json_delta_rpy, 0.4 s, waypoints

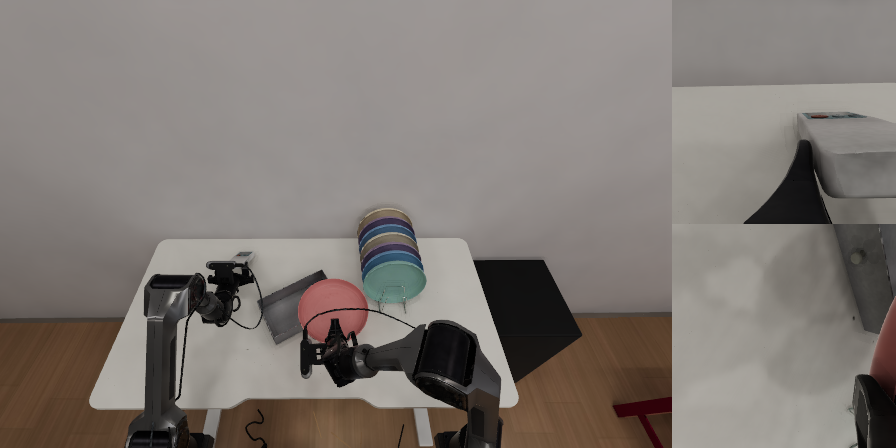R 236 -27 140, 52 5 -85, 85 4 52, 4. L 524 302 85, 94 0 -35, 0 -100 0, 57. Camera -96 -31 1005, 66 0 -75, -1 -100 0

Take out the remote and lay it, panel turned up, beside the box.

{"right": {"position": {"x": 62.1, "y": 97.5, "z": -6.8}, "rotation": {"roll": 0.5, "pitch": -3.0, "yaw": 2.0}, "grip": 0.00}, "left": {"position": {"x": -90.2, "y": -0.1, "z": -40.5}, "rotation": {"roll": 0.0, "pitch": 16.9, "yaw": -0.5}, "grip": 0.54}}
